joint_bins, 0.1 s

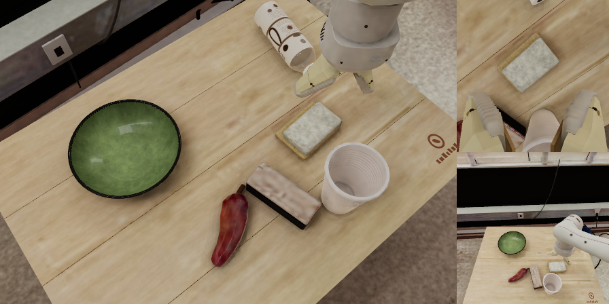R joints -29 40 66 88 -41 77 -99, 493 -171 165, 6 -5 -100, -61 -79 0, 95. Camera 308 216 704, 35 -30 -89, -65 -76 1

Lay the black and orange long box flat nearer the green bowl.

134 131 131 130 126 128 110 164
